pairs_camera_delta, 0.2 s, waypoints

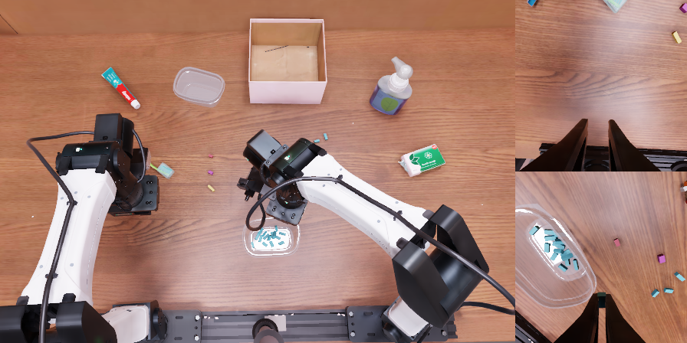R 65 75 838, 2 35 94, 39 -87 31, 5. L -230 70 793, 1 34 94, 100 -6 1, 19. Camera 909, 0 -34 -94

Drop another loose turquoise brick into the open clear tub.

R: position x=-10 y=+25 z=+1 rotation rx=-0.2 ry=-1.7 rz=-5.2 grip=-3 | L: position x=+0 y=+0 z=+0 rotation rx=+0.1 ry=+0.0 rz=+0.0 grip=+1
